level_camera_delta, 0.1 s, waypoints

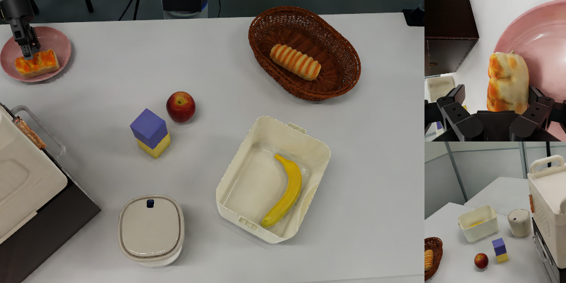R -477 809 630, 27 55 -79, -17 84 52, 85. Camera 862, 2 90 43, 100 -2 0

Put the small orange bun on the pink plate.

R471460561500499499499
